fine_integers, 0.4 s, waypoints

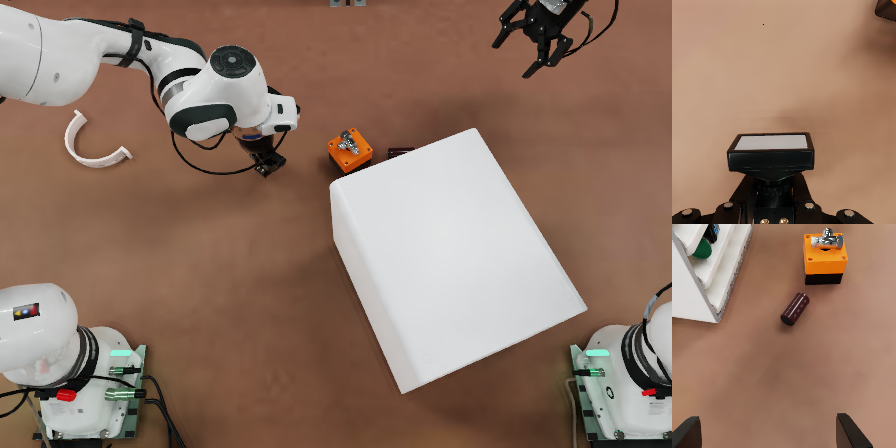R 576 -323 207, -32 48 -82, 84 55 0, 89. L 429 198 55, 2 0 -100, -63 -78 -1, 27. Camera -112 18 1019, 38 2 -93, 0 -100 -2
57593,-32257,20699,-12227,-22688,-3856,8901,42883,19795,5520,-29568,10502,-345,2705

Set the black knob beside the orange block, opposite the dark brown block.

57596,-32235,20698,-12230,-22687,-3862,8936,44813,16006,5695,-26253,17251,-17,26
